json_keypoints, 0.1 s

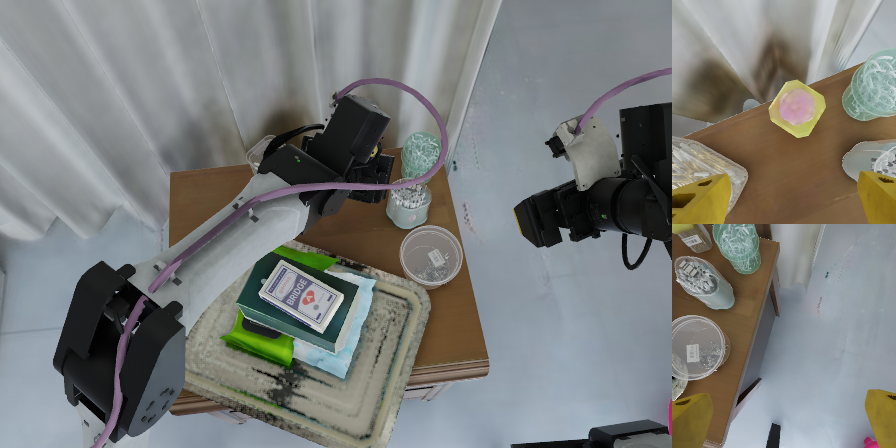R 312 -265 210, 50 17 -85, 33 -94 0, 87. L 431 -11 133, 59 -20 -78, -33 -95 -1, 73. Camera 16 26 847, 41 -1 -91, -7 -100 -2
{"right": {"points": [252.5, -285.5, 312.2, 294.4, -214.8, 209.8, 329.7, -315.3, 210.3]}, "left": {"points": [360.1, 13.1, 226.7, 416.0, -54.5, 132.6, 446.1, 33.2, 133.3]}}

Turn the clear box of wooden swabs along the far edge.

{"right": {"points": [252.4, -285.7, 312.2, 294.4, -215.1, 210.0, 329.7, -315.0, 210.3]}, "left": {"points": [339.2, 7.2, 237.7, 427.1, -34.6, 153.2, 421.3, 59.2, 153.0]}}
